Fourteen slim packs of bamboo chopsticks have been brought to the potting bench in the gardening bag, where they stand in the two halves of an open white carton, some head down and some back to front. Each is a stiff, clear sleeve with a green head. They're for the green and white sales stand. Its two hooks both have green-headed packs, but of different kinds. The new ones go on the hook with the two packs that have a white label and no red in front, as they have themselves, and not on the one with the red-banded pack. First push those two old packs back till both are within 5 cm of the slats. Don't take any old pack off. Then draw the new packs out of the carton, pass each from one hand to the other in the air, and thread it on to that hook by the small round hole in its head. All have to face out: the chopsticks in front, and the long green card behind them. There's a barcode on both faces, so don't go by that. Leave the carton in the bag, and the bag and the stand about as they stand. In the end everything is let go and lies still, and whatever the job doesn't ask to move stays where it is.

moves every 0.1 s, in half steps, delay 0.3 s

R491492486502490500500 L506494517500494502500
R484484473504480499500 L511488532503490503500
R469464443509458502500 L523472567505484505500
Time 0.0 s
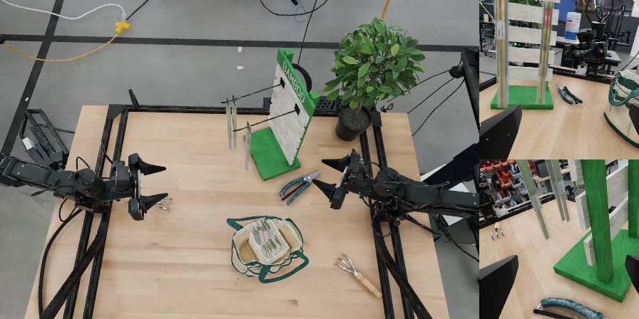C565 R557722344412521542546522586080 L448713332598502519519485403080

R460450421511440504500 L531464593506478509500
R456442403515430505500 L540452612508482506500
R457438401518426506500 L544450615508488506500
R461438402518426508500 L551450616511498504500
R464440406516426509500 L552450613512506499500
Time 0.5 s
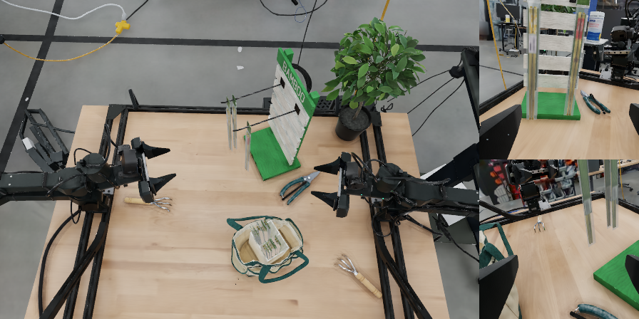C565 R549713329402517505508516598080 L454705351594506534534490407080

R472450422514436509500 L546456594512512497500
R480460437510448510500 L538464576510514498500
R488480466505470505500 L522480542506508499500
R495490485503486503500 L510494518
L505500503
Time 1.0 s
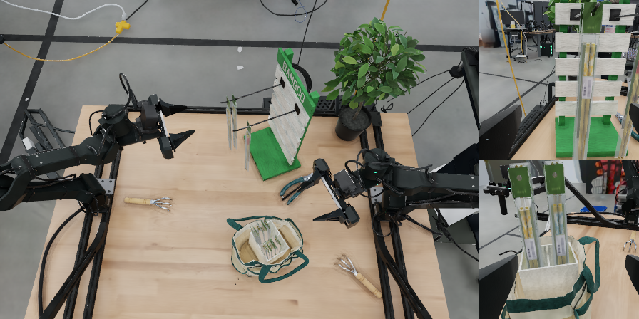C565 R541700307414514450450503587080 L466694377596504529529497404080

L500502502
hold
hold
hold
hold
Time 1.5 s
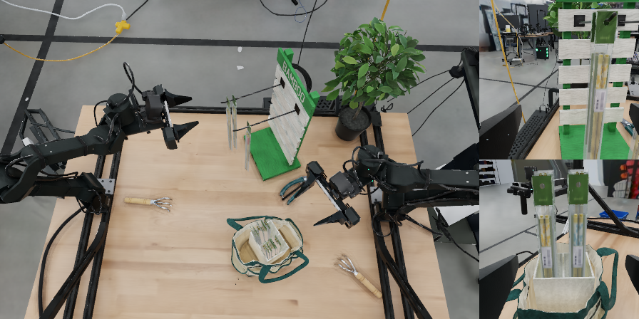C565 R540699306416514447447502585080 L467694379596504529529498404080

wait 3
R497500495500500500460 L515498503502502498500
R494498493500500500460 L526492508
R492498481500500500469 L552480513503502495500
R490498476502500500488 L570476519
R487498468 L573476523503502495500
R485496471500498502500 L566484522
R485496469 L553490519
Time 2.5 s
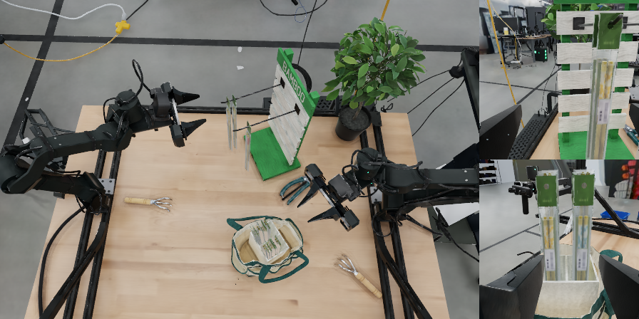C565 R538699302416514447447500585038 L478691382596501527527499404080

R485496469 L545494517
R488498472 L538496516
R489498480500500500500 L538496514
R493498489 L538496514
R499498494 L538496514
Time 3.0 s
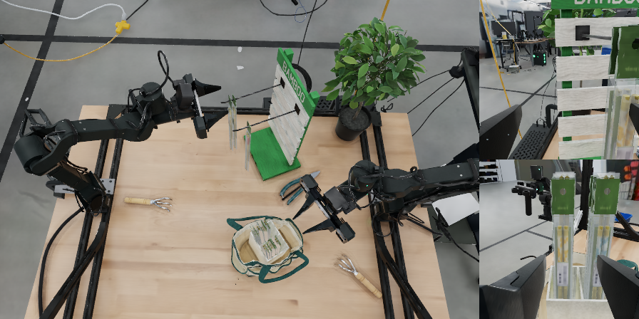C565 R535698295417514447446499584038 L490689386596500527527499404080

L536498514
L537500516
L537496516
L538496514
L538498512
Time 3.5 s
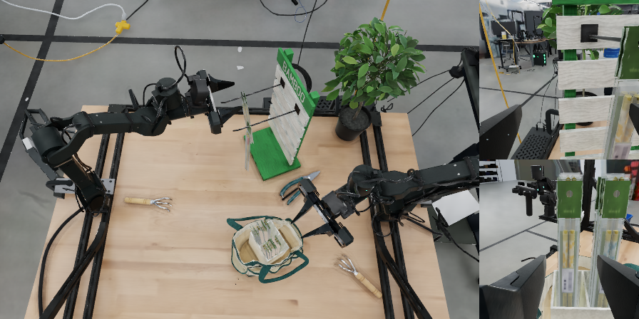C565 R534698294417514446446499584038 L499689390596500527527499404080

L538498512
L537496516
L537496516
L538498514
L538498512
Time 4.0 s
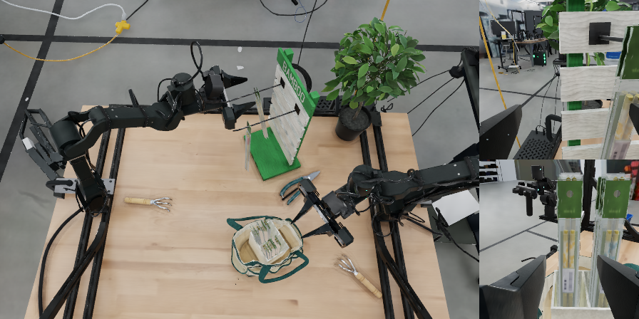C565 R534698294417514446446499584038 L509689394596500527527499404080

L529498510
L520496508
L511498504
L504496501
hold
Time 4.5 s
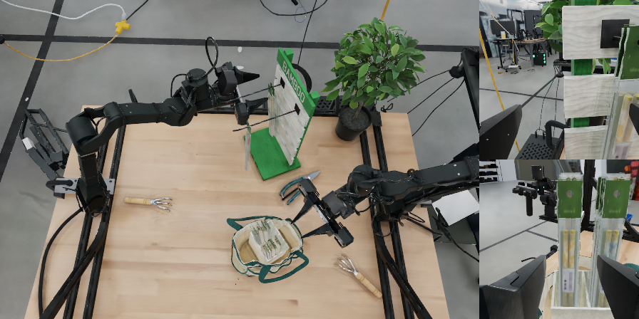C565 R534698294417514446446499584038 L516689397596500527527499404080

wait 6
R495506495 L486502493
R488516494 L471502488
R479536488 L439502475
R469550482 L414500466
R467548481 L399504459
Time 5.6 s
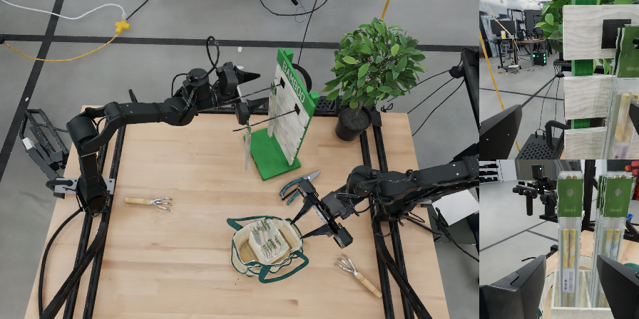C565 R533700293417514446445499584038 L514690396596501527527499404080

R469540482498500500500 L396504458
R476528483 L394506458
R481516488 L396504458
R490506492 L414504464
R493504497 L432504470
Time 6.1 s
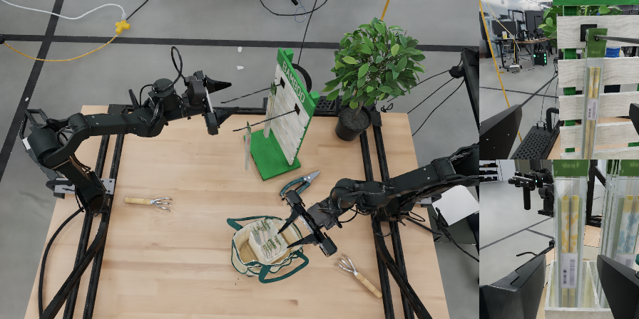C565 R526710289417514446445500584038 L490689386596500527527499404080

R496500499 L461502482
L482500492
L496498499
hold
hold
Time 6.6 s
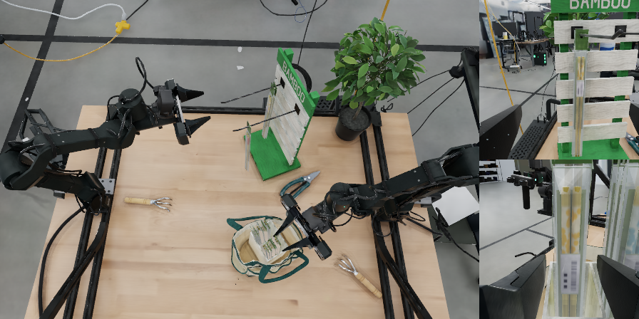C565 R524711288417514446445500584038 L475689380596500527527500404080

hold
hold
hold
hold
hold
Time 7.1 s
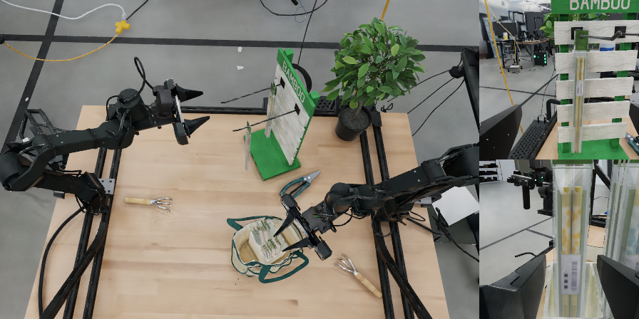C565 R524711288417514446445500584038 L475689380596500527527499404080

hold
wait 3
R500500500500500500476 L500500500500500500466
R500502500500500500476 L502500500500500500466
R500500500500500500486 L500500500500500500477
R500500502500500500493 L500500498500500500495
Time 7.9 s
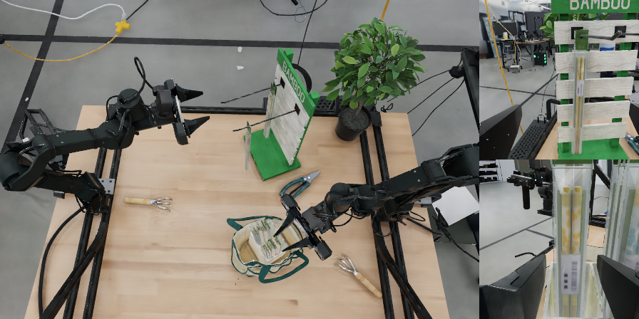C565 R524711288417514446446500584029 L475689380596500527527499404069

R500494502500500500493
R500488500500500500493
R498458498
R498430498
R497398497
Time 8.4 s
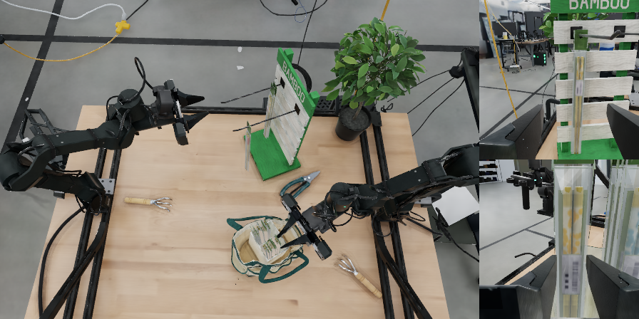C565 R524709288417514446446500584021 L475689380596500527527499404046

R497380497
R497360497
R499358496
R505366495493496495490 L502494491504506501500
R510376492488492491490 L504488483508510500500
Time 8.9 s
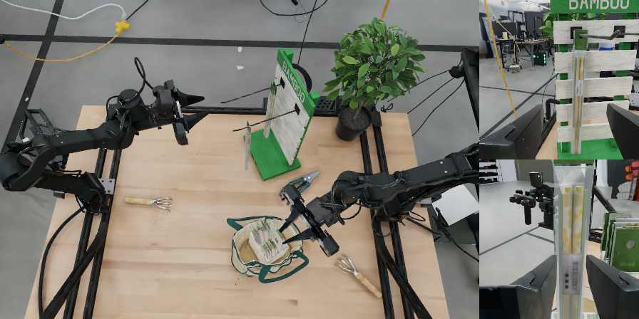C565 R523684287417514446446500584021 L475689380596500527527499404046

R509412484470484478490 L510466453519522502500
R507438476456476469490 L514446427529534502500
R491464469446468463490 L517430402537546502500
R478470468446466463490 L516426390541552501500
R469476470451466466490 L514424382543554499500
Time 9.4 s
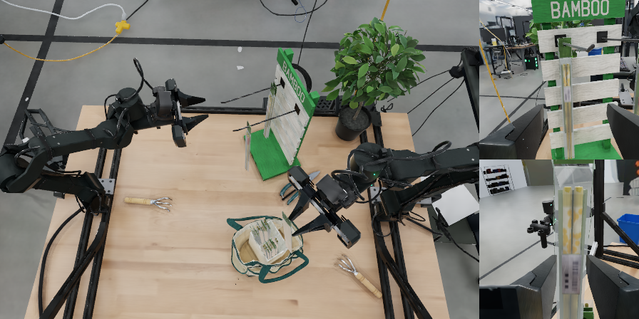C565 R523656283426512433438529573021 L478681370600498508508514401046

R469472472455466471490 L514424380540554495500
R466472477460466476490 L509426377538556494500
R465476479464466477490 L508426379537556490500
R467478481471466480490 L505430378532558489500
R467480483473468481490 L501430377529558485500
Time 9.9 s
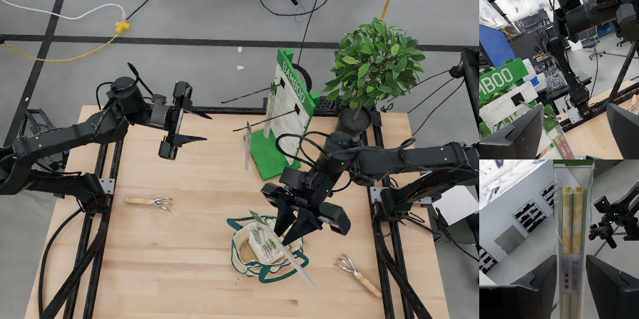C565 R516650277448498415436567538021 L482663343594499465469543415046

R466484485478468483490 L497430378527558484500
R464486486482468484490 L493430379524558480500
R466486485485470487490 L491430377522558479500
R466488485488472491490 L489430379519556475500
R469492491490478492490 L486440392513550477500
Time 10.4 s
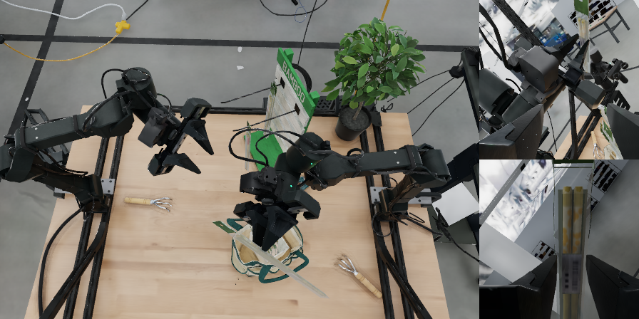C565 R507646273471485405443582504021 L483645312564502424442567453046

R473496490494480493490 L485448407510544479500
R484498493497488497490 L491466443505528487500
R493500495498494498490 L493482469504514491500
R496502499 L500494490
L499498496
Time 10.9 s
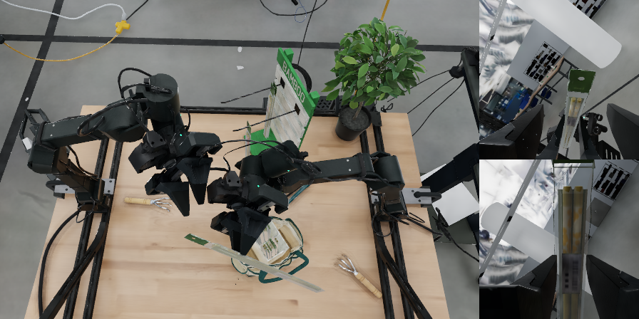C565 R500644270488478403450586487021 L481631286529503404444581485046

hold
hold
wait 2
L502506491500502498489
L502510483499502496489
L505516466498502492493
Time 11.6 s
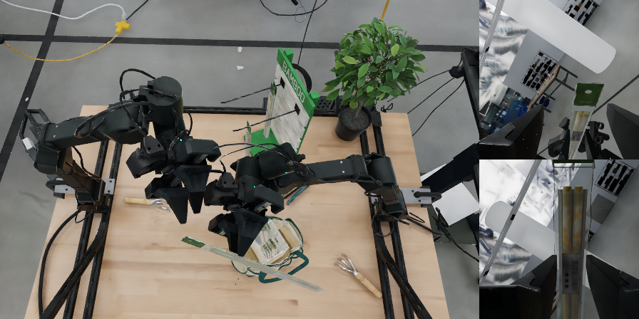C565 R499645270488478403450586486021 L481630285528504404444582487046

L507518457498504490500
L507516459498504492500
L507510466499502494500
L506506480500500498477
L504502489500500500477
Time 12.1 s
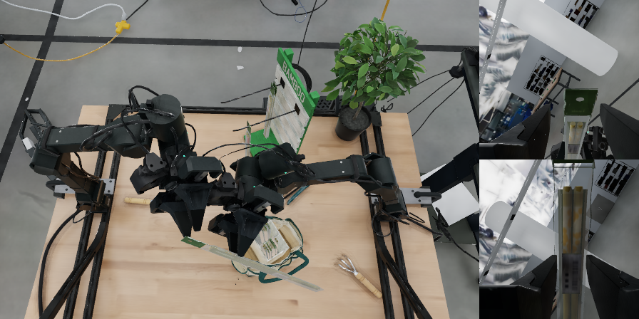C565 R499645270488478403450586486021 L482634276525501403449585488036

L502498498500500500485
L500500498500500500490
R500500500500498500516 L500500500500500500490
R502498502500500500516 L500500500500500500490
R500500500500500500513
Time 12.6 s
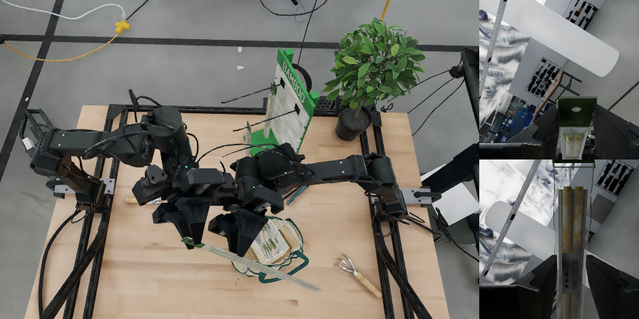C565 R499645270488478403450586487021 L482634274525501403450585487023

hold
R500502510
R502506520
R514508546502506502500 L501508506499496504490
R526508568505512505500 L501518514498494511490
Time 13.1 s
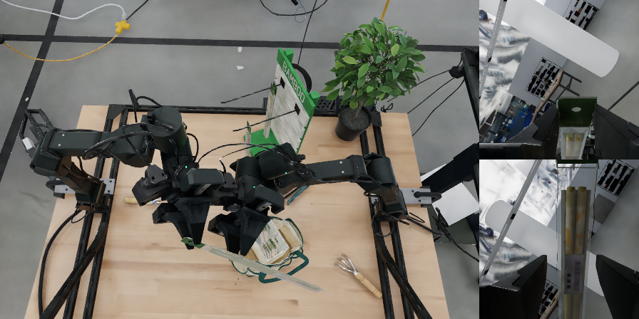C565 R499644270489478403449585486036 L482634274525501403450585487023

R546510584511522512500 L507528548498478519490
R565508590514532517500 L511536575497462525490
R571518576515536523500 L519542604493446532490
R564530565514538524500 L523546620488436538490
R549544546514536524500 L520548623482434545490
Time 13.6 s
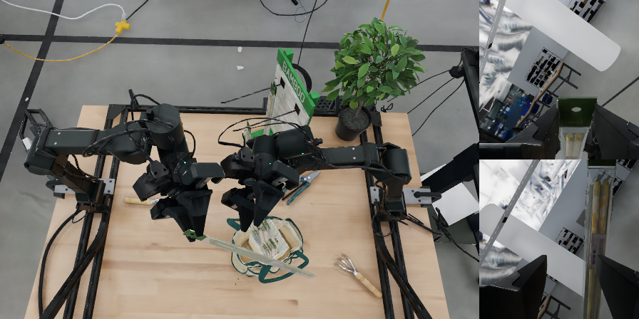C565 R509646288476482404442582499036 L483640283539503408443579479023

R538550532512534524500 L512552616478436548490
R524560517513532522500 L502554608470440550490
R515564511515532521500 L499556603468440550490
R510570506519532522500 L494558602464438547490
R507576505523532519500 L492560602465438545490
